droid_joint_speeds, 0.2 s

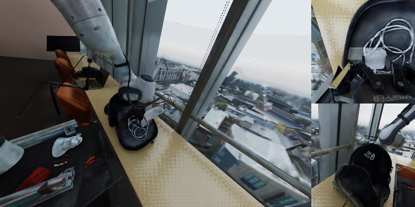R joints -4 28 -1 -122 24 157 -124, 606 -43 83, 17 15 -97, -98 -10 -19, 56. Camera 315 -433 522, 60 63 -49, 78 -58 21

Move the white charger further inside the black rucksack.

[0.00, 0.00, 0.00, 0.00, 0.00, 0.00, 0.00, 0.82]
